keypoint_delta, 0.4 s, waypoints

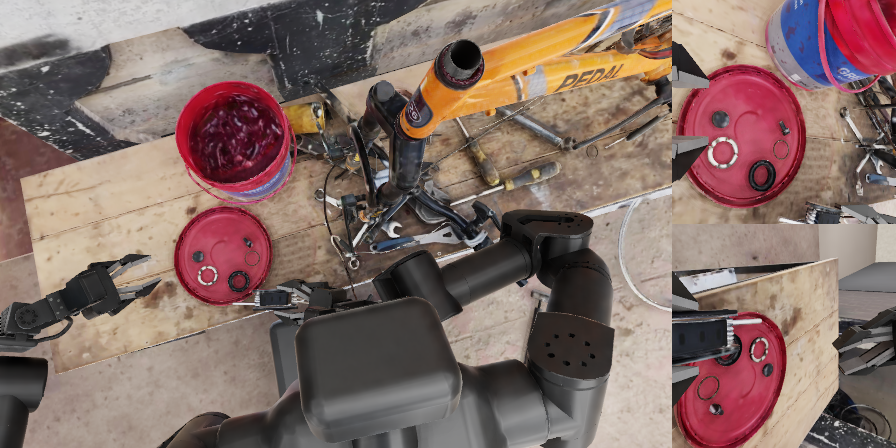R -100 889 1, -86 48 17, 11 -16 98, 42. L -352 846 53, 59 69 41, 42 17 -89, 37. Camera 969, 0 99 17, 100 0 0

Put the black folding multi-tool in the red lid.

R406515525514483602516497516 L500500500502501496498499504
